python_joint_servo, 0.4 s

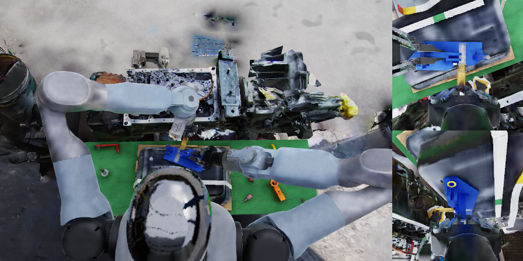R joints -131 -31 68 132 -109 7 -1, 321 -7 628, 23 73 -64, -95 31 0, 12. L joints 127 73 -85 -100 3 -29 54, 408 13 608, 0 -1 -100, 30 95 -1, 11. Camera -28 -38 1726, 38 1 -92, 6 -100 1
right.servo_j([-2.292, -0.534, 1.189, 2.297, -1.894, 0.117, -0.022])
right.gripper.move(0.012)
left.servo_j([2.221, 1.266, -1.486, -1.749, 0.044, -0.512, 0.946])
left.gripper.move(0.011)

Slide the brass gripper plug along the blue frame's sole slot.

right.gripper.move(0.000)
left.servo_j([2.225, 1.250, -1.496, -1.772, 0.048, -0.498, 0.962])
left.gripper.move(0.000)
